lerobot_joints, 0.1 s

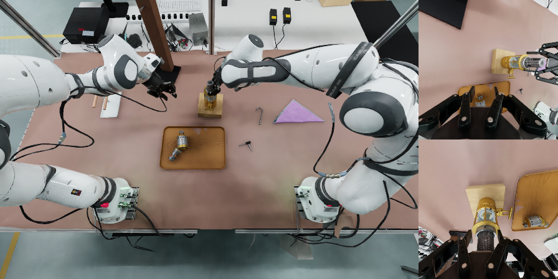R joints 32 28 13 -102 26 150 120, 522 19 189, 6 50 -87, -99 13 1, 68. L joints -16 -3 -13 -136 -33 140 -5, 445 220 225, 0 -40 -91, 1 -91 40, 52. Camera -53 17 935, 35 1 -94, -1 -100 -1
{"right_j1.pos": 31.7, "right_j2.pos": 28.4, "right_j3.pos": 12.5, "right_j4.pos": -101.6, "right_j5.pos": 26.1, "right_j6.pos": 150.4, "right_j7.pos": 120.3, "right_grip.pos": 77, "left_j1.pos": -15.9, "left_j2.pos": -3.3, "left_j3.pos": -13.0, "left_j4.pos": -135.7, "left_j5.pos": -32.6, "left_j6.pos": 140.1, "left_j7.pos": -5.3, "left_grip.pos": 59}

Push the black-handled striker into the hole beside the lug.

{"right_j1.pos": 31.9, "right_j2.pos": 27.1, "right_j3.pos": 12.5, "right_j4.pos": -102.5, "right_j5.pos": 26.3, "right_j6.pos": 150.3, "right_j7.pos": 120.5, "right_grip.pos": 76, "left_j1.pos": -15.9, "left_j2.pos": -3.3, "left_j3.pos": -13.0, "left_j4.pos": -135.7, "left_j5.pos": -32.6, "left_j6.pos": 140.1, "left_j7.pos": -5.3, "left_grip.pos": 59}
